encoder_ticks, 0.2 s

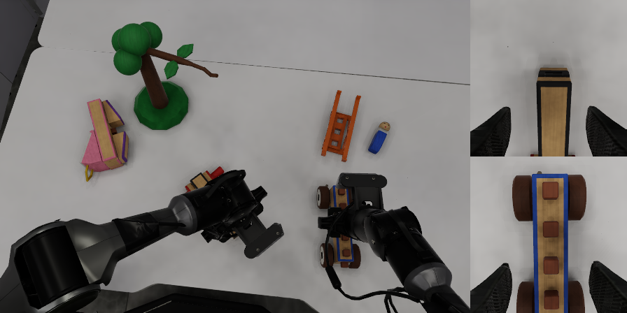R joints 18 88 -46 -5 38 14, 286 -223 113, 27 4 -96, 13 -99 -1, 55. L joints -53 116 -83 3 58 80, 255 -2 85, 2 -3 -100, -73 68 -3, 55. Camera 108 -23 870, 34 5 -94, 15 -99 0
2250,3048,1529,1995,2480,2203,55,1442,3368,1108,2080,2710,2959,55

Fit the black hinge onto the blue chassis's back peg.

2250,3048,1529,1995,2480,2203,56,1437,3374,1112,2086,2717,2954,56
